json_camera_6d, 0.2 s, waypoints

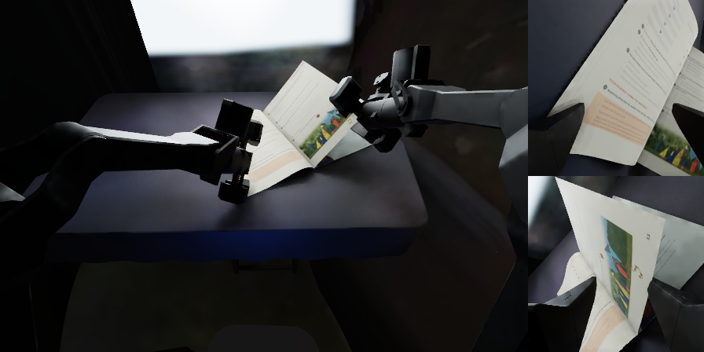R 201 -137 620, -31 -12 94, 75 58 32, 48. L -34 -33 636, 25 -1 97, 23 -97 -6, 86. Camera 489, -2 -68 -74
{"right": {"position": [0.201, -0.137, 0.620], "rotation": [0.589, -0.803, 0.085, 0.748, 0.583, 0.318], "gripper": 0.048}, "left": {"position": [-0.034, -0.033, 0.636], "rotation": [-0.941, -0.236, 0.242, 0.228, -0.972, -0.064], "gripper": 0.086}}

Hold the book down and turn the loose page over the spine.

{"right": {"position": [0.190, -0.137, 0.609], "rotation": [0.513, -0.858, 0.034, 0.801, 0.492, 0.340], "gripper": 0.040}, "left": {"position": [-0.035, -0.030, 0.638], "rotation": [-0.942, -0.235, 0.239, 0.230, -0.972, -0.050], "gripper": 0.086}}
